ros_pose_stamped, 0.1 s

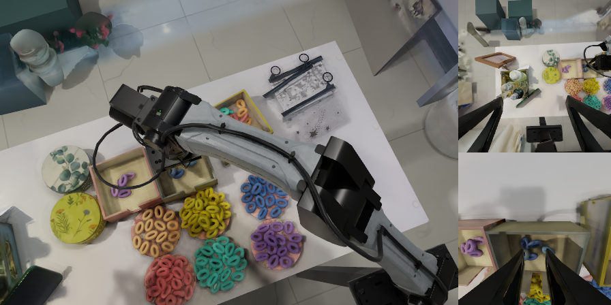R 385 26 48, 9 8 -99, 1 -100 -8, 34. L 279 350 319, 48 -1 -88, -3 -100 -1, 98. Camera 150 -4 759, 28 -10 -96, -35 -94 0
right_pose: {position: {x: 0.3852, y: 0.0265, z: 0.0480}, orientation: {x: -0.998, y: -0.003, z: -0.046, w: 0.041}}
right_gripper: {position: 0.0341}
left_pose: {position: {x: 0.2794, y: 0.3503, z: 0.3195}, orientation: {x: -0.968, y: 0.014, z: -0.249, w: 0.000}}
left_gripper: {position: 0.0980}

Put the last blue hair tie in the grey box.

right_pose: {position: {x: 0.3844, y: 0.0240, z: 0.0689}, orientation: {x: -0.998, y: -0.002, z: -0.047, w: 0.039}}
right_gripper: {position: 0.0340}
left_pose: {position: {x: 0.2795, y: 0.3502, z: 0.3197}, orientation: {x: -0.968, y: 0.014, z: -0.249, w: 0.000}}
left_gripper: {position: 0.0982}
